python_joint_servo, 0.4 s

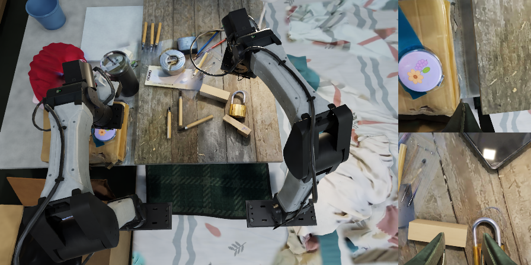R joints 19 108 94 -55 10 34, 426 -100 152, 40 -4 -91, -27 -96 -8, 30. L joints 13 79 65 -65 4 19, 264 270 145, 21 -2 -98, -11 -99 0, 0. Camera -14 23 824, 33 0 -95, -2 -100 -1
right.servo_j([0.334, 1.882, 1.648, -0.958, 0.167, 0.599])
right.gripper.move(0.030)
left.servo_j([0.226, 1.371, 1.137, -1.132, 0.068, 0.332])
left.gripper.move(0.000)

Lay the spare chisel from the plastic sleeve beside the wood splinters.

right.servo_j([0.391, 2.078, 1.815, -0.934, 0.211, 0.729])
left.servo_j([0.403, 1.446, 1.324, -1.278, 0.122, 0.596])
